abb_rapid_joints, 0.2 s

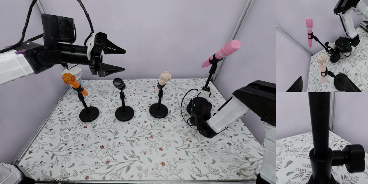R joints 29 116 37 68 56 9, 422 -328 99, 88 -46 -10, -47 -88 0, 16. L joints -30 87 88 -18 52 52, 291 74 397, 11 -98 -19, -79 3 -61, 61. Camera -91 9 579, 77 2 -64, 2 -100 -1
T_ROB_R: MoveAbsJ [28.6,116.0,36.9,67.6,55.7,9.3], vmax, fine, tool0;
T_ROB_R: g_MoveTo 16.2;
T_ROB_L: MoveAbsJ [-29.9,87.0,87.6,-18.3,51.8,51.6], vmax, fine, tool0;
T_ROB_L: g_MoveTo 60.7;

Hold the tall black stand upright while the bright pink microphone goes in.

T_ROB_R: MoveAbsJ [28.5,116.0,37.1,68.2,54.5,8.1], vmax, fine, tool0;
T_ROB_R: g_MoveTo 55.2;
T_ROB_L: g_MoveTo 59.7;
